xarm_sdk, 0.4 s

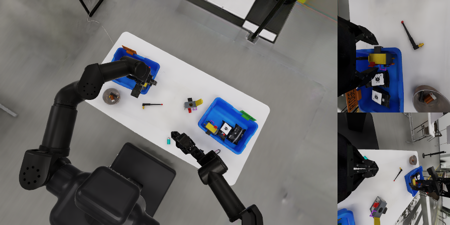R 349 -75 121, 15 69 -70, 98 -22 0, 0. L 563 249 80, 19 12 -97, -10 99 10, 84. Camera 292 -82 1152, 15 9 -98, 52 -85 0
right.set_servo_cartesian([348.8, -74.6, 120.8, -179.7, -45.3, 77.1])
right.set_gripper_position(0)
left.set_servo_cartesian([562.8, 248.8, 79.8, 174.0, 11.6, -175.4])
left.set_gripper_position(685)

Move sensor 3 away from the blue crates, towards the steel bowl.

right.set_servo_cartesian([349.0, -74.8, 121.0, -179.7, -45.3, 77.0])
left.set_servo_cartesian([556.5, 233.0, 131.7, 175.4, 11.7, -178.0])
left.set_gripper_position(684)
